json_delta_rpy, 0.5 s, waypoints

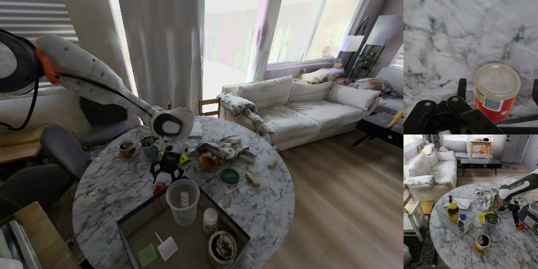R 498 -125 30, -53 4 -85, 46 -83 -32, 69. Camera 240 -518 606, 67 47 -57, 58 -82 0

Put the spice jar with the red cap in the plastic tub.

{"arm": {"position": {"x": -1.7, "y": 3.4, "z": -3.8}, "rotation": {"roll": -0.2, "pitch": -0.5, "yaw": -0.4}}}
